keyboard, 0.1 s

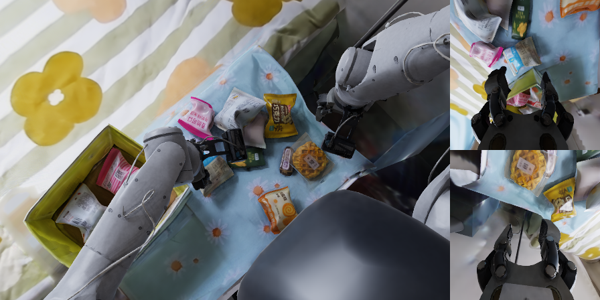R 259 1029 273, -2 100 -9, -95 1 32, 55. L -50 1015 148, 21 97 9, 24 4 -97, 66. Camera 1179, 0 98 18, 100 0 0

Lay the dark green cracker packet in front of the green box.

L> d9 f9 w5 e1 x1
